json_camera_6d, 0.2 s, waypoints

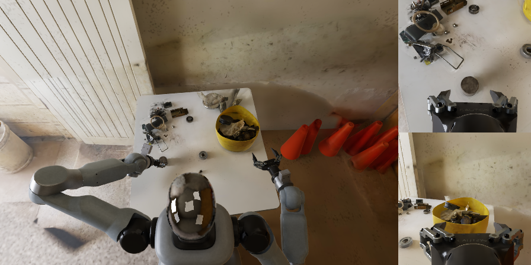R 320 92 1245, -24 -64 73, 96 -25 11, 101. L -227 159 1375, 21 7 98, 93 31 -22, 86. Camera 1328, -2 -53 -84
{"right": {"position": [0.320, 0.092, 1.245], "rotation": [-0.112, -0.732, -0.673, 0.963, -0.245, 0.107], "gripper": 0.101}, "left": {"position": [-0.227, 0.159, 1.375], "rotation": [0.316, -0.949, 0.001, 0.926, 0.308, -0.218], "gripper": 0.086}}

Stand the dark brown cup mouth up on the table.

{"right": {"position": [0.320, 0.092, 1.245], "rotation": [-0.112, -0.732, -0.673, 0.963, -0.245, 0.107], "gripper": 0.101}, "left": {"position": [-0.226, 0.162, 1.384], "rotation": [0.314, -0.949, 0.001, 0.927, 0.306, -0.219], "gripper": 0.085}}
